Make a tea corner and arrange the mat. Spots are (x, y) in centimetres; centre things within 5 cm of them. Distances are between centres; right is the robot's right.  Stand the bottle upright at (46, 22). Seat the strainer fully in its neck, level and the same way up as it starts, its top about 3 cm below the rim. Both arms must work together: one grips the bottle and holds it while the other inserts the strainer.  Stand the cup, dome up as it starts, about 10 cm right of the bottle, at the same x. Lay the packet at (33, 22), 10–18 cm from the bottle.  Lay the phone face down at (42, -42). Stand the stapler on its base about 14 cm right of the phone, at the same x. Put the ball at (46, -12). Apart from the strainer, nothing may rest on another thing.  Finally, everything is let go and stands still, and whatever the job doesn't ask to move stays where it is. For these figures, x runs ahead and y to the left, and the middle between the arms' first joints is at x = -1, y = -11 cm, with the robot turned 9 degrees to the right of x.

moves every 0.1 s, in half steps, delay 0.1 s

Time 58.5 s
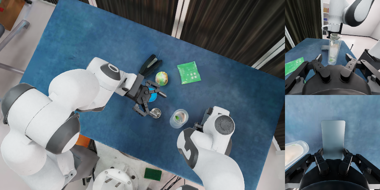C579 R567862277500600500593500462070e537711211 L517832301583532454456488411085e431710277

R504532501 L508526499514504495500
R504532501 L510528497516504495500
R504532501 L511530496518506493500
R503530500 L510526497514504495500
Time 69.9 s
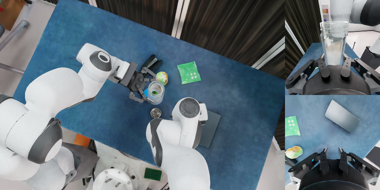C579 R532848290500600499509499400040e519705208 L509816314584534457454500411060e420705271

R416514542502530501500 L440546570
R420516543502526501500 L447550570
R440518537500520503500 L462546557500506500490
R449520534499518502500 L479534542500508500490
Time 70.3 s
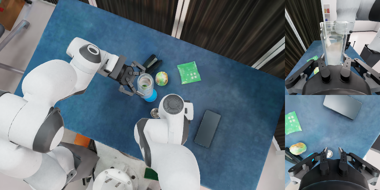C579 R520848294501600500496500400040e517705210 L500821321584534458456499410060e420706276

R459520532499516502500 L494522528500508500490
R462518531499514502500 L501512518502508501490
R464518528499512502500 L501508516503508500490
R469516524499510502500 L499506514503506500490
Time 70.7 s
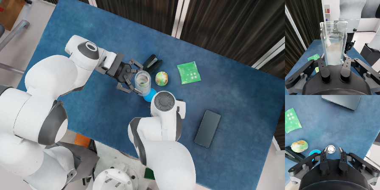C579 R514848296501600501488501401040e516706212 L500823323584534457455499411060e422708279

R474516521499508502500 L499508514502506501490
R477516520499508502500 L499508514
R480516520499506502500 L499508512
R480516520498506503500 L497506508
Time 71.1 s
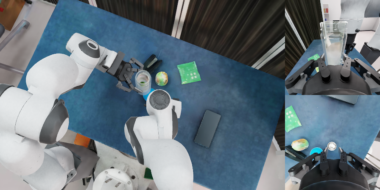C579 R511848298501600501484501401040e515706213 L500823324583534456453500412060e422709280

R481516518496506502500 L498502503
R485516516
R490514513 L498496499
R494514511 L500496497
